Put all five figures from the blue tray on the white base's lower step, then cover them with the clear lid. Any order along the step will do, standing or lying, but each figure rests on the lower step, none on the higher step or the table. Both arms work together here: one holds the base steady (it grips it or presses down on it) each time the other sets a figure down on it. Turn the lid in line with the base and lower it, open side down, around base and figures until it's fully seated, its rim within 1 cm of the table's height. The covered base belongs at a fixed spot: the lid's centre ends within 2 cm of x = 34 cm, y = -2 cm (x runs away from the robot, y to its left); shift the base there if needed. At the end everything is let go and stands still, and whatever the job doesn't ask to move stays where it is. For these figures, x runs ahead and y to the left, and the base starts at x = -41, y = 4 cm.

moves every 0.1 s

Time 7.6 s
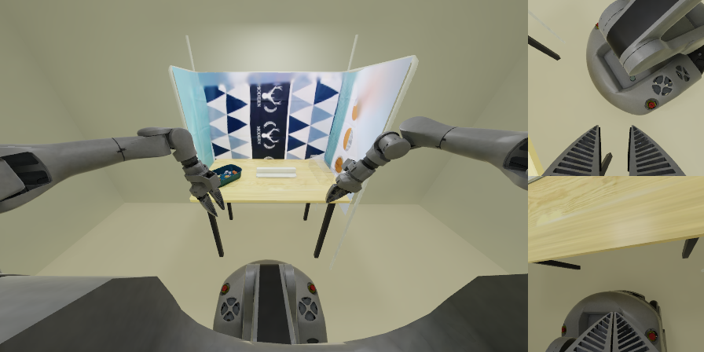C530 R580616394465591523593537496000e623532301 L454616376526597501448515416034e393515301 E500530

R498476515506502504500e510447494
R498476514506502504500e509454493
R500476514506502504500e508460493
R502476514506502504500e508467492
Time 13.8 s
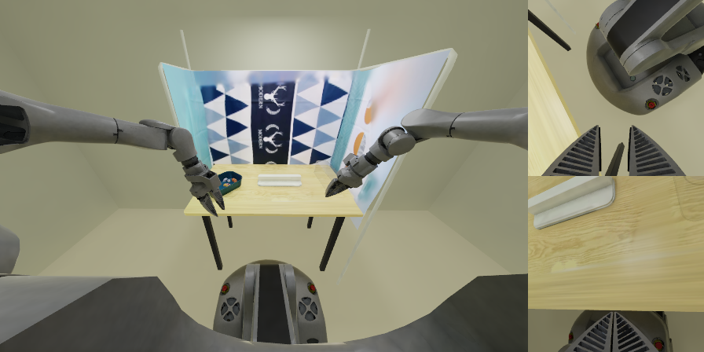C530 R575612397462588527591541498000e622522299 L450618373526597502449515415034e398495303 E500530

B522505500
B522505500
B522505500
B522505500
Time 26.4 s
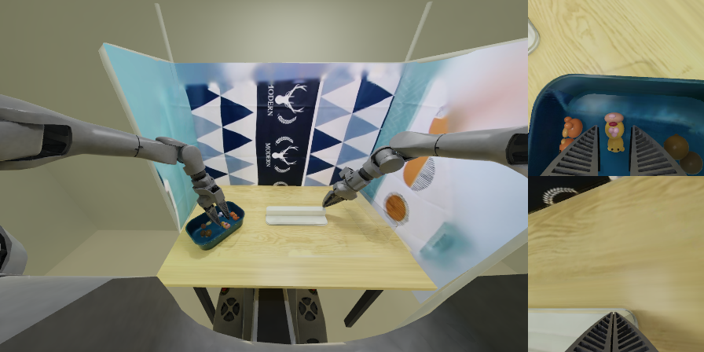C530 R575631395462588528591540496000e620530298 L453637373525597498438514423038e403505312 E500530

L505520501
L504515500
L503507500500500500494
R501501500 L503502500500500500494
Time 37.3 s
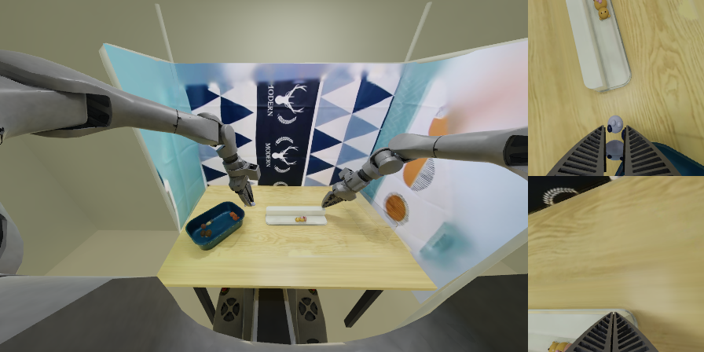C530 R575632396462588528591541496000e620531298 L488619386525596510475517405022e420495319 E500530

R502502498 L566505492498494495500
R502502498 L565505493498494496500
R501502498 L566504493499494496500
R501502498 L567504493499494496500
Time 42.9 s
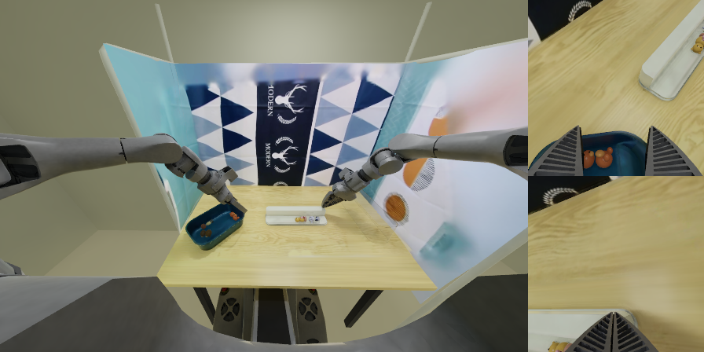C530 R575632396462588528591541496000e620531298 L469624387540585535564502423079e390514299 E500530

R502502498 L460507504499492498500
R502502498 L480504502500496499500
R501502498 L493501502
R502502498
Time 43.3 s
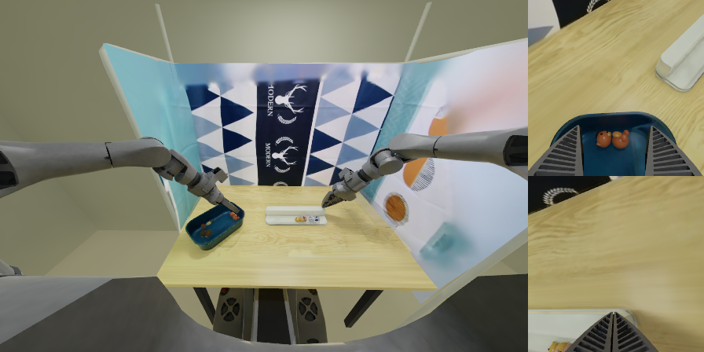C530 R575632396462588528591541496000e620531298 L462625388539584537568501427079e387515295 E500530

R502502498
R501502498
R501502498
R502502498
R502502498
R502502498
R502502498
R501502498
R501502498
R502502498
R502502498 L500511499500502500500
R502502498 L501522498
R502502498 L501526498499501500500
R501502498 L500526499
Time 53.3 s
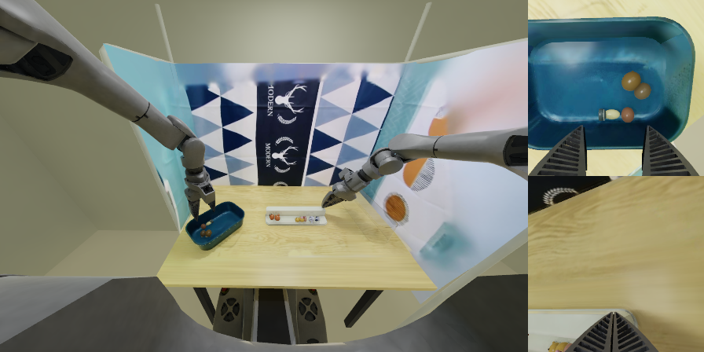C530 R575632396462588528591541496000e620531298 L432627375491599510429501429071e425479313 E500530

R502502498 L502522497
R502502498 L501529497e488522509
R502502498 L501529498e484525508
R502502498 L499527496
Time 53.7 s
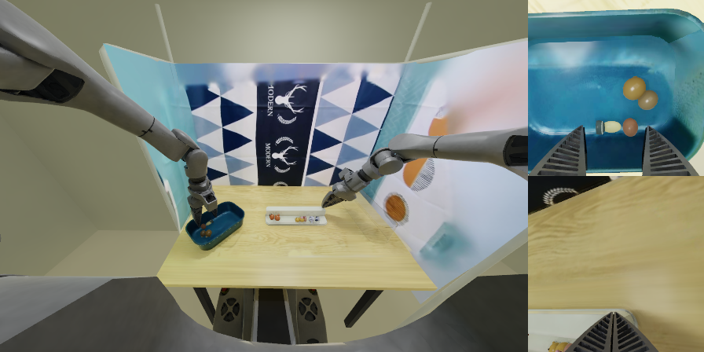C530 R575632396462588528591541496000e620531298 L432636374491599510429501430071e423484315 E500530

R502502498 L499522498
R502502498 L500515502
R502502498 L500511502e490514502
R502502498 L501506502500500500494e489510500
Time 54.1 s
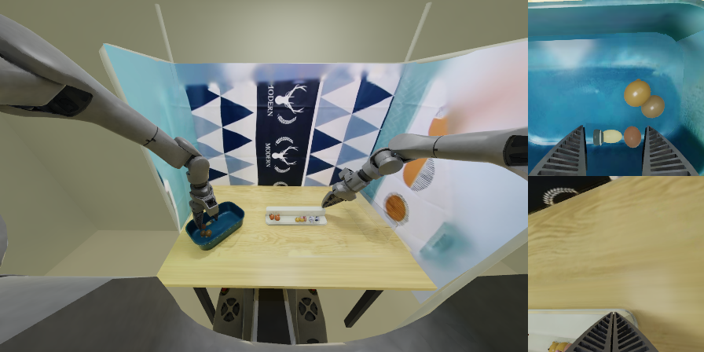C530 R575632396462588528591541496000e620531298 L432641374491599510429500430069e422489317 E500530

R502502498 L499505498500498500494
R502502498 L500501501
R502502498
R502502498 L501500502
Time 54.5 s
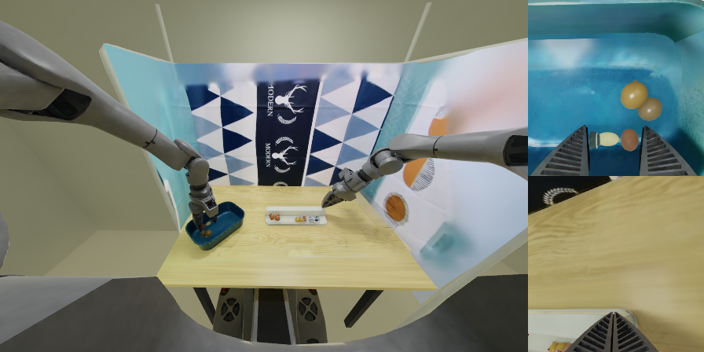C530 R575632396462588528591541496000e620531298 L432642374490599510430500429064e420490317 E500530

R502502498 L501500502
R502502498 L501500502500500500494
R502502498 L501500501500500500494
R502502498 L500500500500500500488
R502502498 L500500499500500500488e492504498
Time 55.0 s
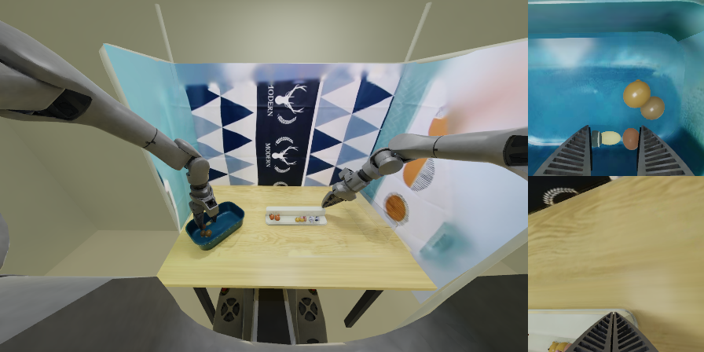C530 R575632396462588528591541496000e620531298 L432642375490599510429501429058e420489316 E500530

R502502498 L500488499500500500488e488498493
R502502498 L499478498499499500494
R502502498 L503456503500501499494
R502502498 L505442503501502499494
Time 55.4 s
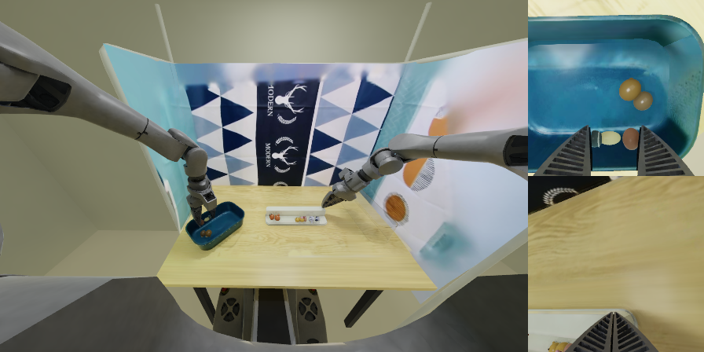C530 R575632396462588528591541496000e620531298 L432631374490599509429500429058e417485313 E500530

R501502498 L531454504501509500504
R502502498 L556473503501515500500
R502502498 L570490499500519500500e524496510
R502502498 L570498497500521500500e528502514
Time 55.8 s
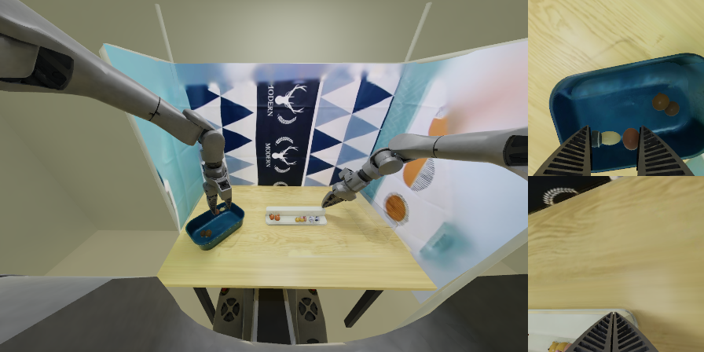C530 R575632396462588528591541496000e620531298 L455620375494599513416502445058e424479312 E500530

R502502498 L569504495499521501500
R502502498 L571502496499521501500
R502502498 L570502498500521501500
R502502498 L569502498500521501500
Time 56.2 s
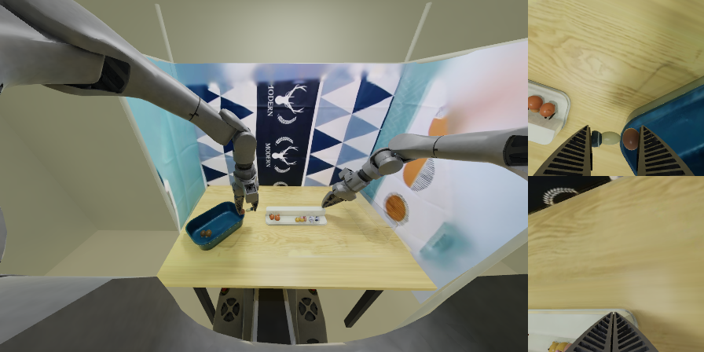C530 R575632396462588528591541496000e620531298 L484620374498599514404501472058e440481318 E500530

R502502498 L570502498500520501500
R502502498 L570503498500520501500
R502502498 L557518498500517501500
R502502498 L544533498500514501500
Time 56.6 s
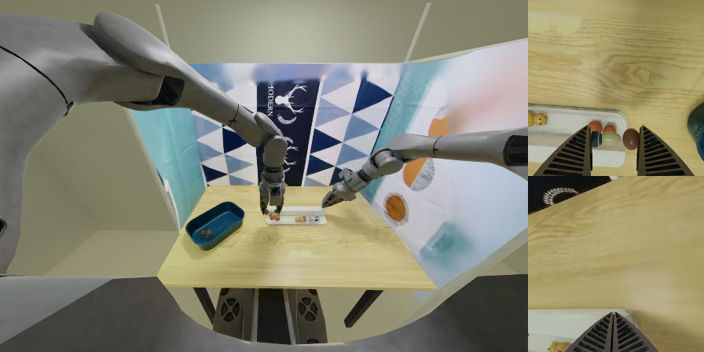C530 R575632396462588528591541496000e620531298 L509624374500599514400501497058e456487321 E500530

R502502498 L525533497499508501500
R502502498 L510527497
R501502498 L502515500e499512505
R502502498 L499505500e496505503
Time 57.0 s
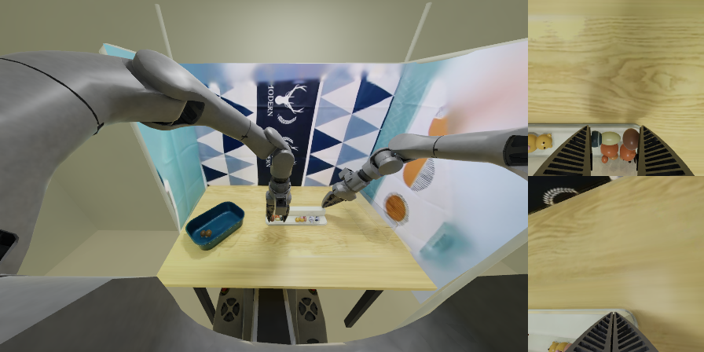C530 R575632396462588528591541496000e620531298 L514633373500599513400500502058e461495323 E500530

R502502498 L499500502
R502502498 L499499502
R502502498 L499499502
R502502498 L499499502
R502502498
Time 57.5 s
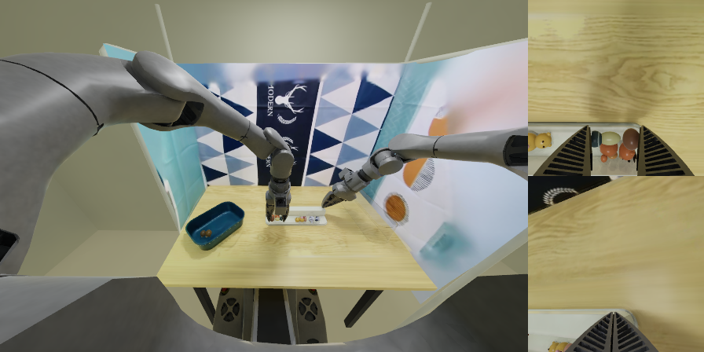C530 R575632396462588528591541496000e620531298 L514633374500599513400500501058e461495324 E500530

R502502498
R502502498
R502502498
R502502498
R502502498
R502502498
R502502498 L500506501
R501502498 L500511501500499499500
R502502498 L500513501
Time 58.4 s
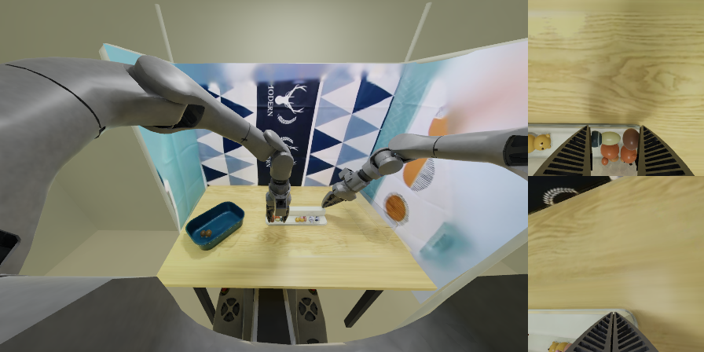C530 R575632396462588528591541496000e620531298 L514636374501599514400501501058e461497324 E500530

R502502498 L499514500
R502502498 L499510501
R502502498 L499507503
R502502498 L499504507
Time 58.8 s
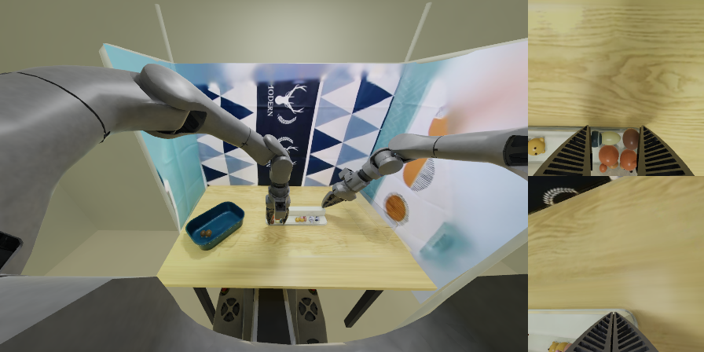C530 R575632396462588528591541496000e620531298 L514639375501599514400501500058e461499325 E500530

R502502498 L499503507
R502502498 L499502508
R502502498 L499502509
R502502498 L500502507
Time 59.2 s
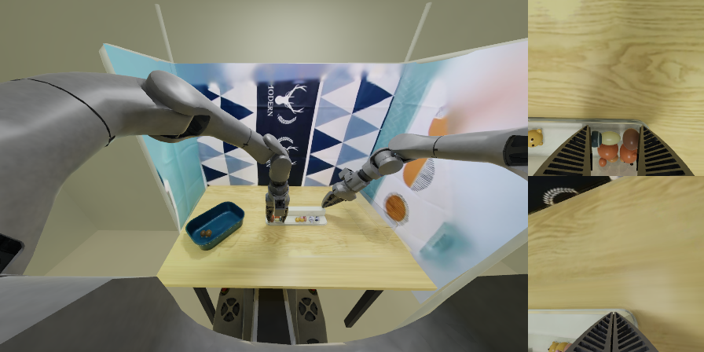C530 R575632396462588528591541496000e620531298 L514639378501599514400501500058e463501325 E500530

R502502498 L500502505
R502502498 L499501502500500501514
R502502498 L499500500500500501507
R502502498 L500488496
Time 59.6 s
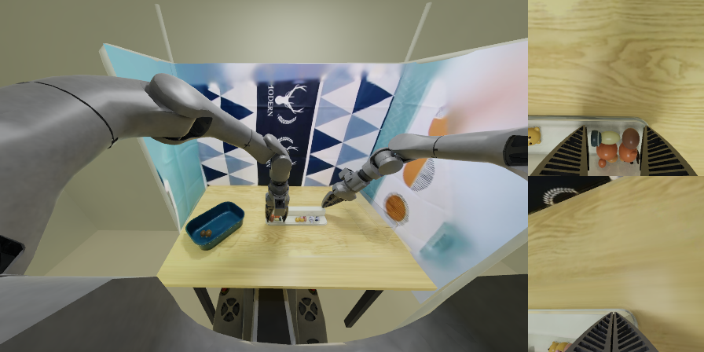C530 R575632396462588528591541496000e620531298 L513639378500599513400500501064e462500325 E500530

R501502498 L501475493
R502502498 L491461494500489498488
R502502498 L481454496501479497494
R502502498 L459466496502471496488
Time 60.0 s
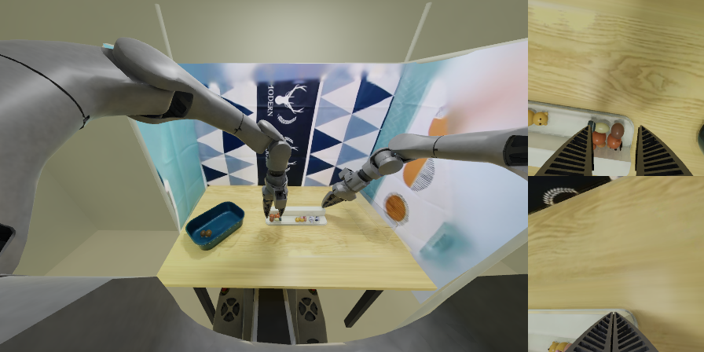C530 R575632396462588528591541496000e620531298 L508626374500599513402503481052e454490322 E500530

R502502498 L442481492501466495488
R501502498 L431491489501463495488
R501502498 L430494489501463495493
R502502498 L430496488501463495500
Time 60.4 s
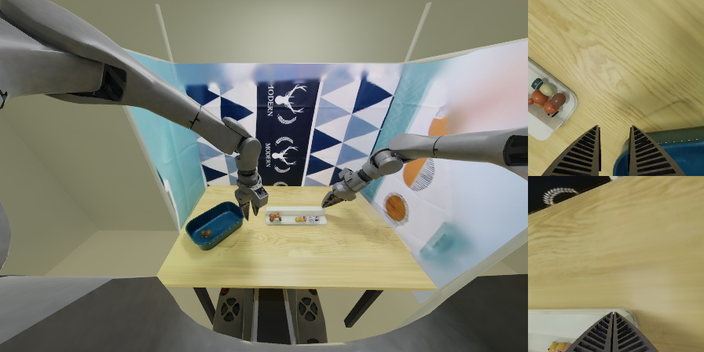C530 R575632396462588528591541496000e620531298 L482624369500599514425509435034e432482317 E500530

R502502498 L431496487501463494500
R502502498 L431496487501463494500e439501472
R501502498 L431496487501463495500
R501502498 L433500486500464495500
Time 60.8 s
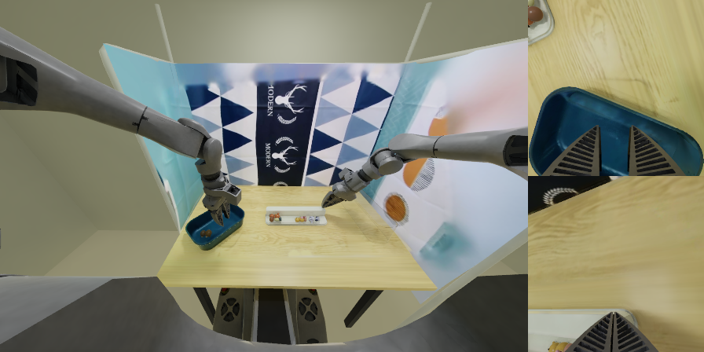C530 R575632396462588528591541496000e620531298 L453624363499599514468513406034e410483306 E500530

R502502498 L436502488501465494500
R502502498 L452504492501474495500
R502502498 L469505494500482497500
R502502498 L486503497500491498500
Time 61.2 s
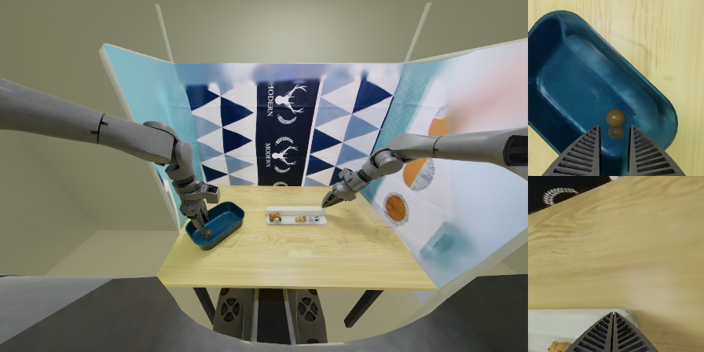C530 R575632396462588528591541496000e620531298 L437625359500599514501514401034e397487297 E500530

R502502498 L494501499500497500500
R502502498 L499499501
R502502498
R502502498
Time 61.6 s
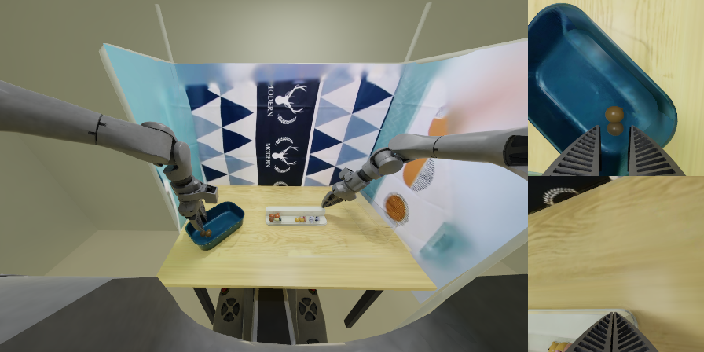C530 R575632396462588528591541496000e620531298 L436626359500599514502514401034e396488297 E500530

R502502498
R502502498
R502502498
R502502498
R502502498
R502502498
R502502498
R502502498
R502502498 L500512501500498499500
R502502498 L500523502500496499500
R502502498 L500530499
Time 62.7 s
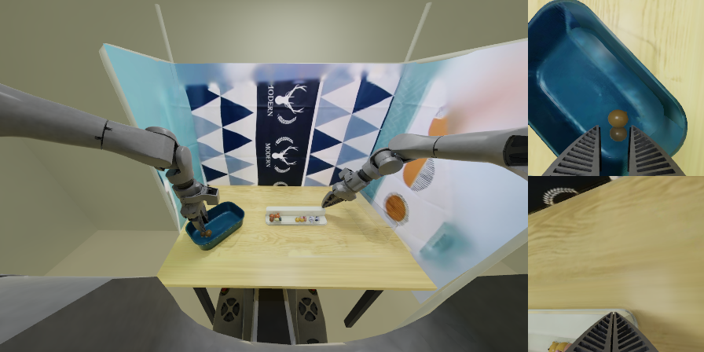C530 R575632396462588528591541496000e620531298 L436630361500599515505515401034e397490299 E500530

R502502498 L499531499
R502502498 L500527499
R502502498 L501524498
R502502498 L502517498
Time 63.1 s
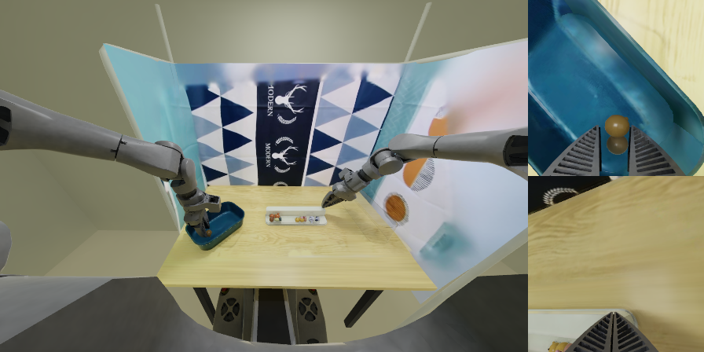C530 R575632396462588528591541496000e620531298 L435639361500599515506515401034e398495303 E500530

R502502498 L502513498
R502502498 L502507499500501500494
R502502498 L501504498500501500494
R502502498 L501502498500500500488
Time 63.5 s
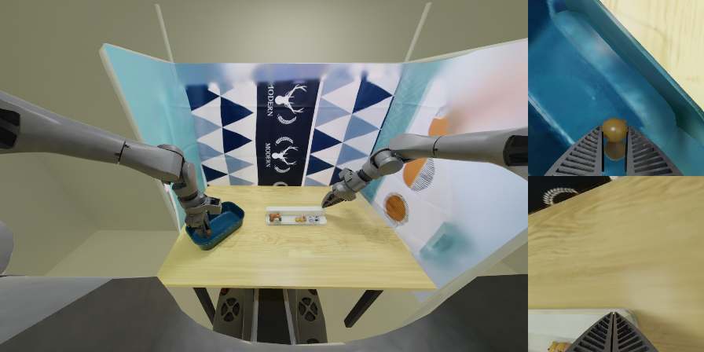C530 R575632396462588528591541496000e620531298 L435641362499599515506515401025e399496304 E500530

R502502498 L501502498499500500488
R502502498 L501502497499500500488
R502502498 L501502497499500500494
R502502498 L501490496500500500494
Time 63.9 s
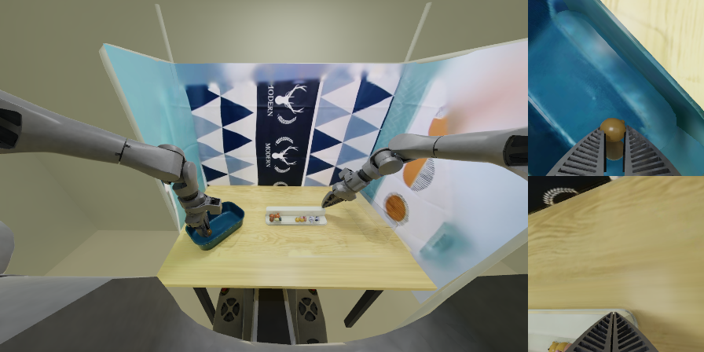C530 R575632396462588528591541496000e620531298 L436641361499599515506515401022e399495304 E500530

R502502498 L501478494500500500494
R502502498 L502457495500500500504
R502502498 L503442495
R502502498 L529455506
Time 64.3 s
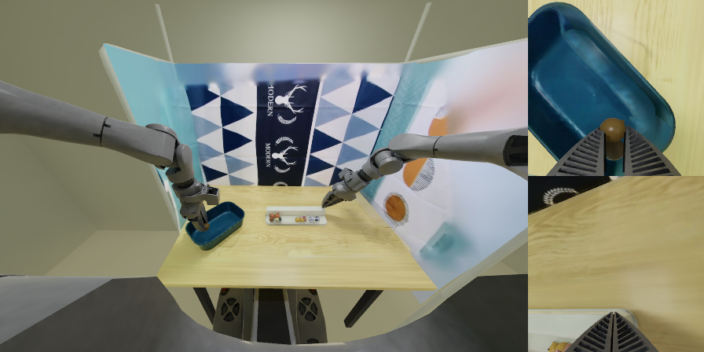C530 R575632396462588528591541496000e620531298 L439625359500599514506514401022e398488299 E500530

R502502498 L554473515501501500500
R501502498 L563495513
R501502498 L565504513499502501500
R502502498 L566508512499502501500
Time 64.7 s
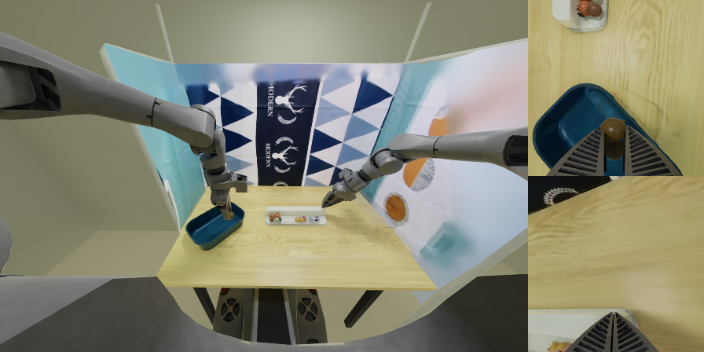C530 R575632396462588528591541496000e620531298 L469619367501599516504516401022e417486313 E500530

R502502498 L567507513499502502500
R501502498 L568506514499502502500
R501502498 L569506514499503501500
R502502498 L570505514e572505514
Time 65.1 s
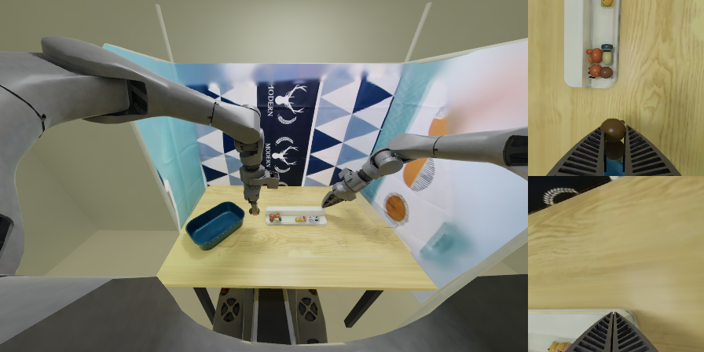C530 R575632396462588528591541496000e620531298 L493620373500599515502515401022e439490322 E500530

R502502498 L572504513e577505506
R501502498 L574501517500503500500
R501502498 L575502515500503500500
R502502498 L563517512
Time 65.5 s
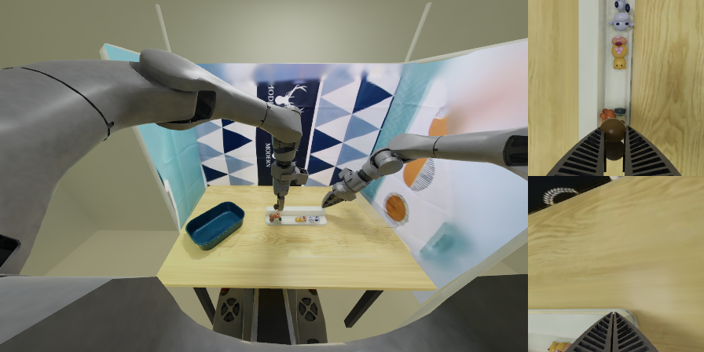C530 R575632396462588528591541496000e620531298 L521621381501599515501515401022e467495322 E500530

R502502498 L550533508
R501502498 L527535501
R501502498 L512529497
R502502498 L502517499
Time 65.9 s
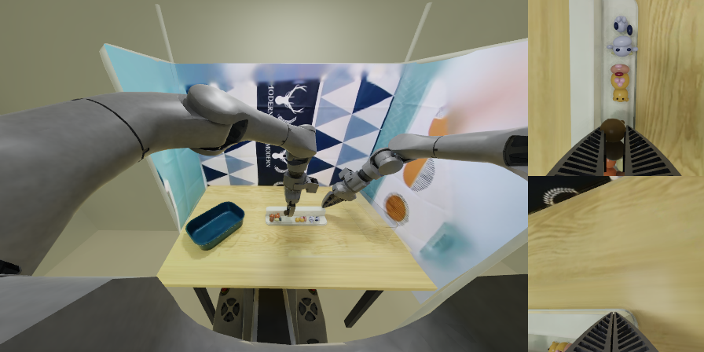C530 R575632396462588528591541496000e620531298 L530632382501599515500515401022e480505320 E500530

R502502498 L501507499
R501502498 L500501501
R501502498 L500500501
R502502498
R502502498
R501502498
R501502498
R502502498
R502502498
R501502498
R501502498
R502502498
R502502498 L500507500
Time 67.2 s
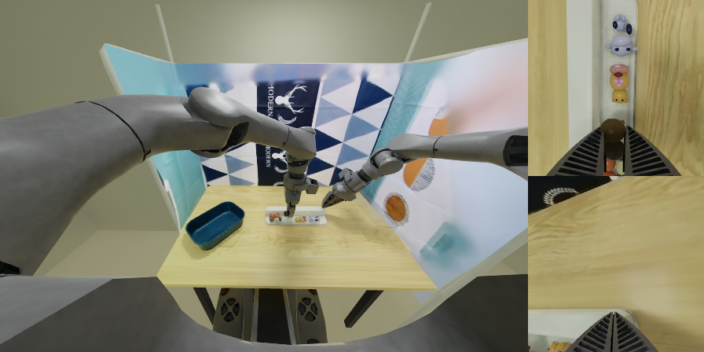C530 R575632396462588528591541496000e620531298 L530633382501599515500515401022e480506320 E500530

R501502498 L500513500
R501502498 L500515500
R502502498 L500513500
R502502498 L500510500
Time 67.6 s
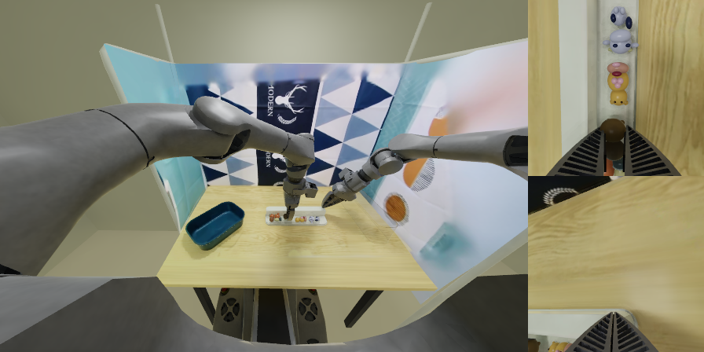C530 R575632396462588528591541496000e620531298 L530638382501599515500515401022e481509320 E500530

R501502498 L500508500500501500500
R501502498 L500505500500501500514
R501502498 L500502500500500500507
R502502498 L500490499e493497503
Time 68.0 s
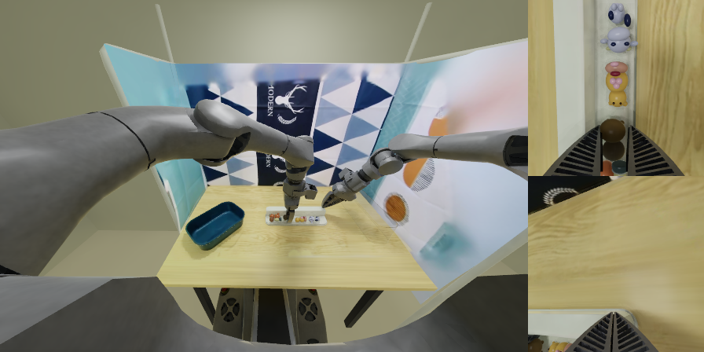C530 R575632396462588528591541496000e620531298 L531639382501599515499515401030e479509321 E500530

R502502498 L500479497e490489504
R501502498 L489466496498500494532
R501502498 L482452499497501489532
R502502498 L458458508496500484516
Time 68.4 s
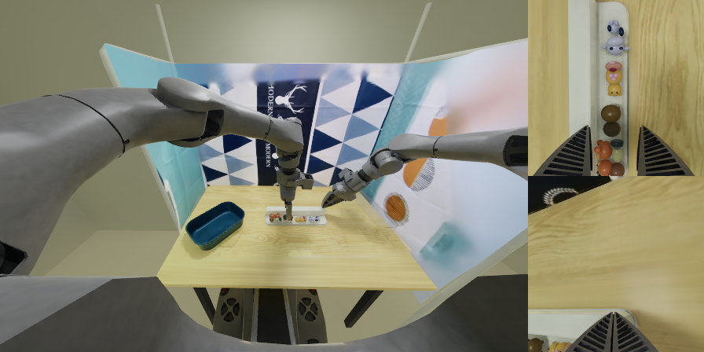C530 R575632396462588528591541496000e620531298 L526626380511599511498512401058e462501324 E500530

R502502498 L444471510496500480500
R501487498 L434480510496499479500
R501472498 L433482509495499480500
R503447501 L435484509495499480500
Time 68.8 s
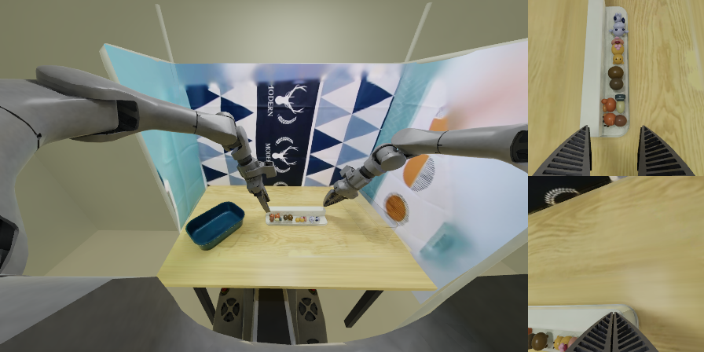C530 R576626394463589527592540495000e621528298 L502618382538592504498505400059e424498321 E500530

R507431503501499499500 L436485509496500480500
R529437504501498493500 L449492507497499484500
R551450503501498488500 L461498506498499489500
R563470501500497485540 L480501503499499495500
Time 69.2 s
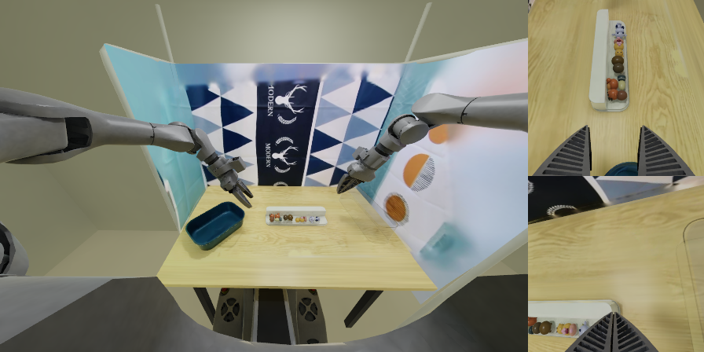C530 R592607394474593525596528498007e621520298 L484615385555583500499501400059e407504314 E500530

R566485500500496484540 L493501502
R562505499499496485540
R559518499499497486540e498494502
R544521498499498489540e499494500
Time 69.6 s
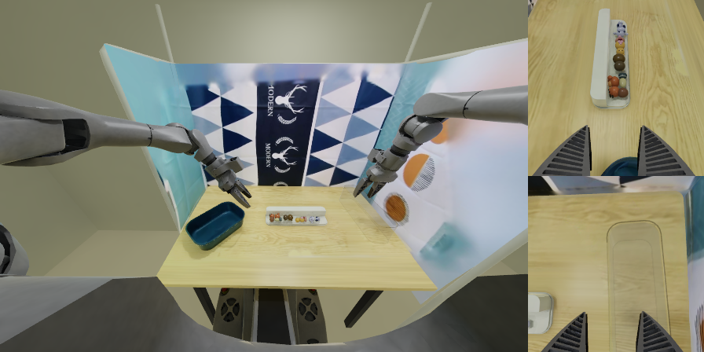C530 R619612391494597522600506502069e619517300 L483615385556583500499501400059e407504314 E500530

R532509507502498491540
R515502506501499496540
R502500502500499500531
R499500501500500500515
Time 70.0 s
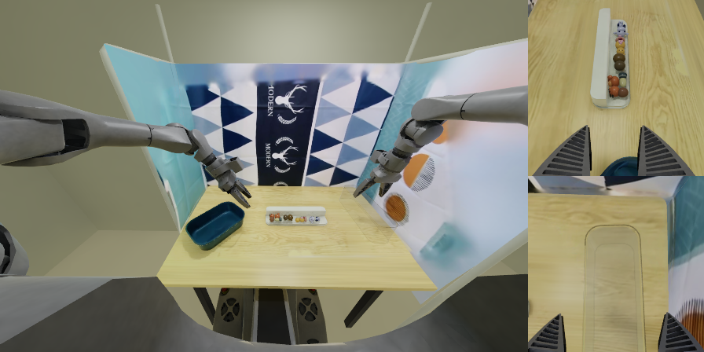C530 R625613393499597523600500504117e619516300 L483615385556583500499501400059e407504314 E500530

R499500500500500500505
R498500500
R498499500
hold
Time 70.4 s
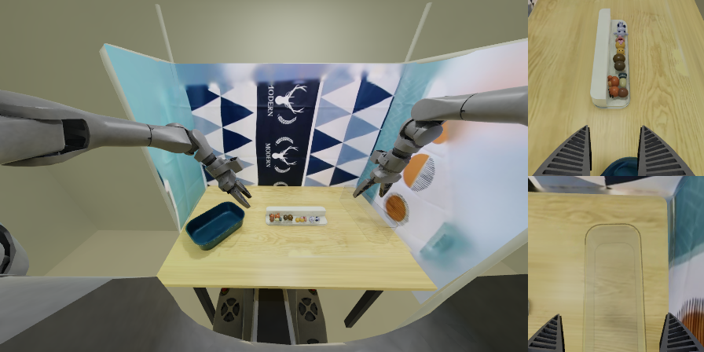C530 R625614393499597523600500504119e619517300 L483615385556583500499501400059e407504314 E500530

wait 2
R500509501
R500518502
R500524500
R500523499
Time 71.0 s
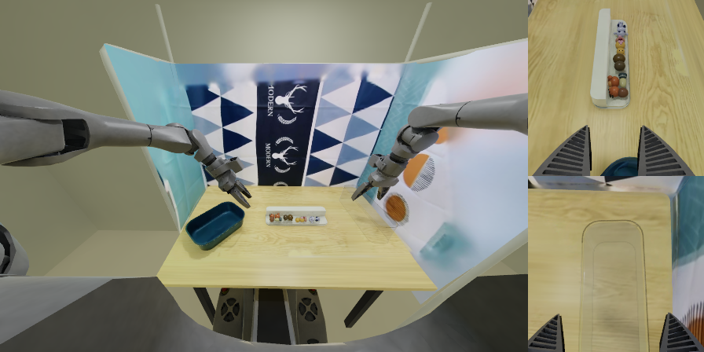C530 R624620394499597523600500504119e619519300 L483615385556583500499501400059e407504314 E500530

R500518498
R500514498
R500508499500500500495e499496501
R500504499500500500495e499494501
